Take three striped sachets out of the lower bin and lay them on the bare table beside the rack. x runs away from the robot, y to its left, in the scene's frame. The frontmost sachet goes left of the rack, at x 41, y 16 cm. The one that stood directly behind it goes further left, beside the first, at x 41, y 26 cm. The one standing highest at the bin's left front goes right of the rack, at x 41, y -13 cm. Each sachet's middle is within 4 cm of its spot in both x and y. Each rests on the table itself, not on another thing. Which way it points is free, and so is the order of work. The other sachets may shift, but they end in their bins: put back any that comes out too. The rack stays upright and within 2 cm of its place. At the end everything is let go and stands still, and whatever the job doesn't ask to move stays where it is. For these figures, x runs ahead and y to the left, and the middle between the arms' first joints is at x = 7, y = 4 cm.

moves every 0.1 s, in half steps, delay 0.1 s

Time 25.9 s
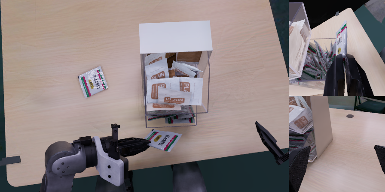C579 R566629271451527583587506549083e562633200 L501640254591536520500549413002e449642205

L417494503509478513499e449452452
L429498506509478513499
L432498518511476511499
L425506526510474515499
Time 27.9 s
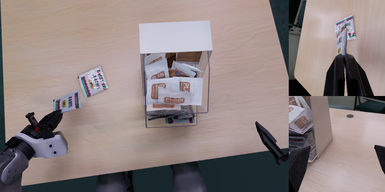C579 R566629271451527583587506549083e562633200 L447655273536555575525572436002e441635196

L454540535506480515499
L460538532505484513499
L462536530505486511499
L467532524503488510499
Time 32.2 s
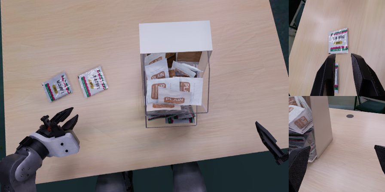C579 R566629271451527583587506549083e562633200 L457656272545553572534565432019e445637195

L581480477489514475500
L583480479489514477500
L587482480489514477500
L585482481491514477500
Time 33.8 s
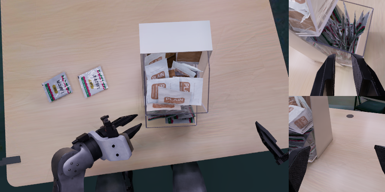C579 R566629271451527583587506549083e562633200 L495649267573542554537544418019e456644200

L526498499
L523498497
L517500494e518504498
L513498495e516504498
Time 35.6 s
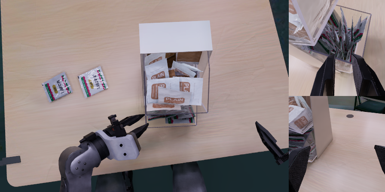C579 R566629271451527583587506549083e562633200 L499648267574542553536543417019e459645201

hold
L506502503500500498492
L511504505502500496492
L515506510502498496495
L515506510502500496500
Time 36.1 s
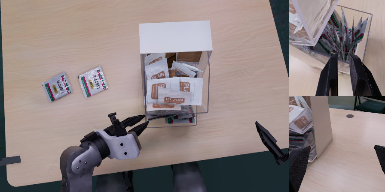C579 R566629271451527583587506549083e562633200 L500649268574541554537543417012e459645201

L515506510502500496500
L511502507
L513502508
L513502508504498498500
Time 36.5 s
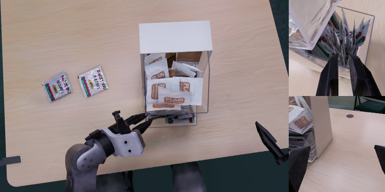C579 R566629271451527583587506549083e562633200 L502650269574539554538543418012e460645202

L515504510
L515504510
L513504508
L513504508
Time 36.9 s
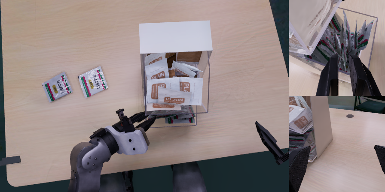C579 R566629271451527583587506549083e562633200 L504650271574538556539544419012e462646203

L513506508
L515506510
L513504508
L513504508
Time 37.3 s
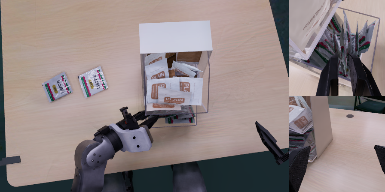C579 R566629271451527583587506549083e562633200 L506652272574538556539544419012e463646204

L513504508
L515504510
L513502508
L509500505
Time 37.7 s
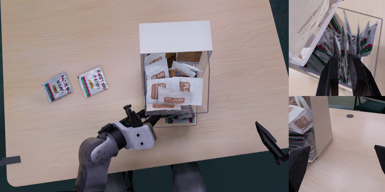C579 R566629271451527583587506549083e562633200 L508652273574538556539544419012e463646205

L506500503
L504498502
L504498500
L504496500
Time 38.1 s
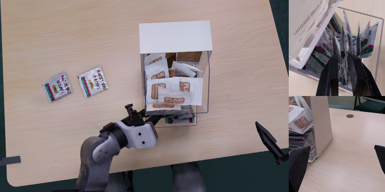C579 R566629271451527583587506549083e562633200 L508653274574538556539544419012e464646206

L502496500
L502496500
L502496500
L504496500
L502496500
L502496500
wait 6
L502500502500500498488
L502500502500500498488
hold
hold
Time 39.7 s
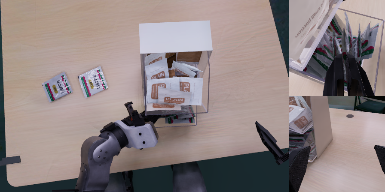C579 R566629271451527583587506549083e562633200 L509653274574538556539544419002e464646206

hold
hold
R485498494503486492460 L499486490502500500499
R471498487506474483460 L500470482
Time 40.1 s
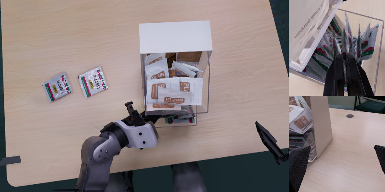C579 R566629271451527583587506549083e562633200 L509653274574537556539544419002e464646206

R460496481509464477461 L497452472504504500499
R458496479509462475480 L498446466506510501499
R456494479509460475492e522470482 L497442457506518499499
R458494477509460475500e526464481 L495442451506524497499
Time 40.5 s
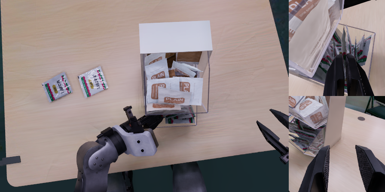C579 R559628268440530574576493565031e564631199 L509644269577535554536546419002e464646205

R454492477511460477500 L502450448503532492499
R456488481512462481500 L506456448503538488499
R456490479510460479500 L528470451495542489499
R458492477509460477500e529462495 L548476453489542491499
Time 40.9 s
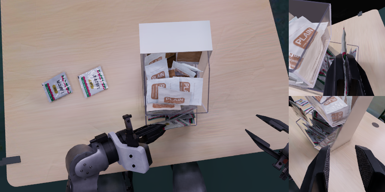C579 R553627265430536562559481578031e567627197 L510637262586530541524547415002e462646206

R460494477509462477500e531456493 L538488470489526495499
R456492477508462479500 L520500482490512499499
R456488481512462481500 L503506494e483498504
R458490479510462479500 L500504498e481498504
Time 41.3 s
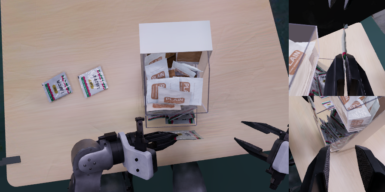C579 R546627261424545546536470588031e572621197 L515633257593528525511543410002e462647211

R458494479508460479500e531458514
R460498481508464479500e533450512
R471498487505474489500
R474496495506486497500
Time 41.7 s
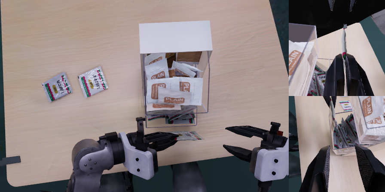C579 R538626257422556529507461592031e577614200 L516633257593528524510542410002e461646212

R478500498504490498500
R478502498502492496500e511472505
R482504498500494496500e512468503
R486504498500494496500 Le488498503
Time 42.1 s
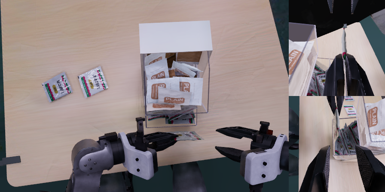C579 R534626257422558525499460591031e579612201 L516633257593528524510542410002e460646212

R486500500 Le486498502
R488502501502496498500
R488502501502496498500
R492502501
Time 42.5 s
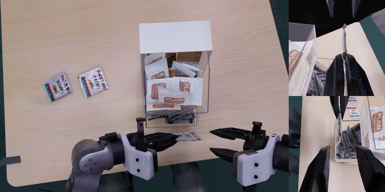C579 R532627256422558523495459591031e580609202 L516634257593529524510542410002e459646212

R496502502e504486502
Re504486500
hold
R502498504
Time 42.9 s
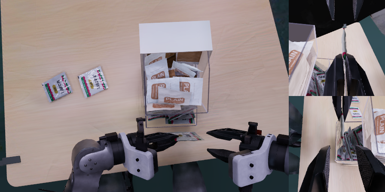C579 R531627256422559522494459591031e581607202 L516633257593528524510542410002e459646212

R502500504
hold
hold
hold
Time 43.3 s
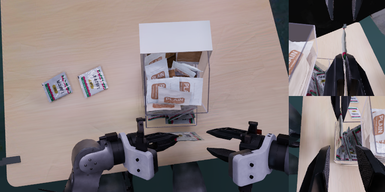C579 R531627256422559522494458591031e581607203 L516633257593528524510542410002e459646212

hold
R492508503
R481518506
R473522505
R473522503
R477518503
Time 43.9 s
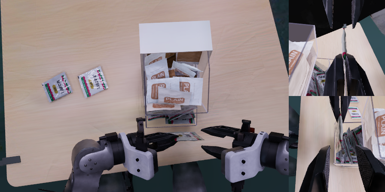C579 R528629257422559523495458591031e581607204 L516633257593528524510542410002e459646212

R486512500e507482513
R488508501e507480511
R488506499
R487504505
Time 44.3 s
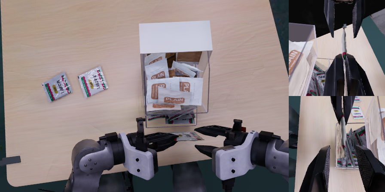C579 R525632258423559522495459591031e582605207 L516633257593528524510542410002e459646212

R488508501
R488508501
R488508501e505484513
R492504499500498500470e505484511
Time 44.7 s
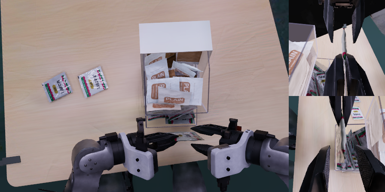C579 R524633258422559523495459591031e583604208 L516633257593528524510542410002e459646212

R494500497500498500470
R498496502502500502483
hold
hold
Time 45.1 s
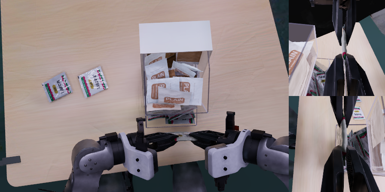C579 R523634258423560522494459591004e583603209 L516633257593528524510542410002e459646212

hold
L500500500500500500529
L500500500500500500529
L500500500500500500521
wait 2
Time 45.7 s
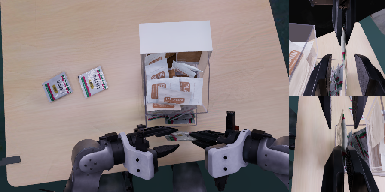C579 R523634258423559522494458591004e583603209 L516633257593528524510542410029e458646212

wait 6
R529498491502502498498 L480500496
R558496482506504497498 L463500490
R578494483511506495498 L451496486
R581498493515502494498 L447494486
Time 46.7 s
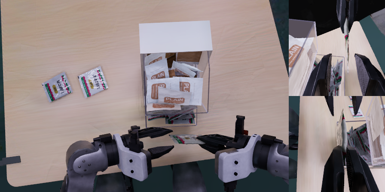C579 R529633256423558525498458591004e581604203 L512634256593529524510541410030e457645210

R584504503517504494498 L445494488
R583508509517506494498 L447494488e455480471
R574518526517506492498 L447494488e449476470
R566526544517506492498 L445494486
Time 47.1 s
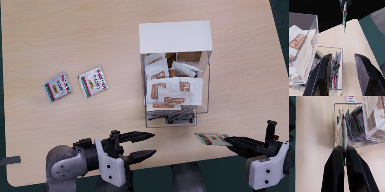C579 R542634257425557533499449586004e578608197 L503633253593529524510542410030e452643205

R559534551515508494498 L449492490
R544540555513510495498 L464496494
R531544562515510496498 L482498498e467478488
R523546567515510494498 L494500499e464476494
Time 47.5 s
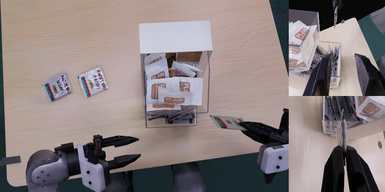C579 R551639266428555543502440580004e578614203 L496632252593528524510543410030e447640201

R514548568515510494498
R509550567515510494498
R502548569515508494498
R498550568515508494498 L498504502
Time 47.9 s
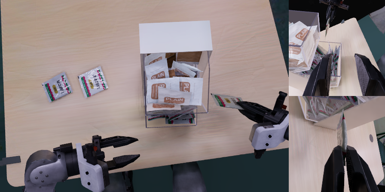C579 R552646279432551552505432573004e577622211 L495632251593528524510543410030e443638200

R492550568517508494498 L498502502e484488498
R491550565517508494498 Le482486498
R485550561515506494498
R484548555513506495498
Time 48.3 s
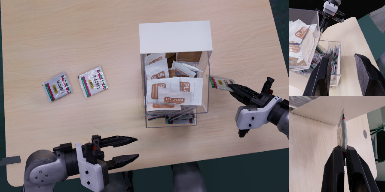C579 R550654291436546561507424565004e573630220 L495632252593528524510542410030e441636200

R483542546509504495498
R488528533507502495498
R489522527
R487518523
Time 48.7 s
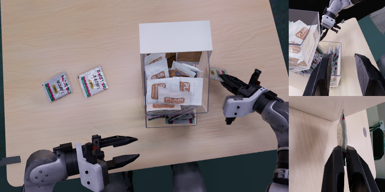C579 R548661298438544565507421561004e569633227 L495632252593528524510542410030e441636200

R485516523
R488512519
R490506513 Le490490499
R493504511 Le488490499
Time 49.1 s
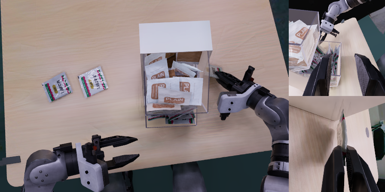C579 R546664301438545565507421561004e568634230 L495632252593528524511542410030e441636200

R490502513504498500498
R490502513
R488502513
R491504511
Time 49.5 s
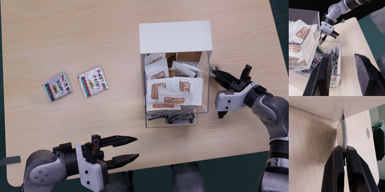C579 R545665302438544565508421560004e567634232 L495632252593528524511542410030e439635200

R491504509
R495502506502498498533
R498500504500498498533
R497496506502498498524
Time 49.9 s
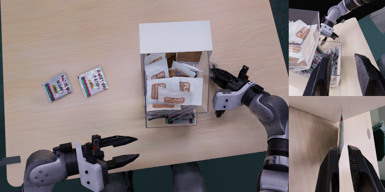C579 R544667303438544565507421560011e566634233 L495632252593528524511542410030e439635200

R495490508504498500505
R497490508
R497490508
R497490508
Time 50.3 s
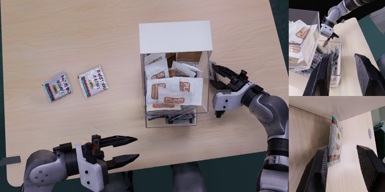C579 R544667303438544565507421561035e566634233 L495632252593528524511542410030e439635200

R497490508
R497490508
R497490508
R497490508
R497492506
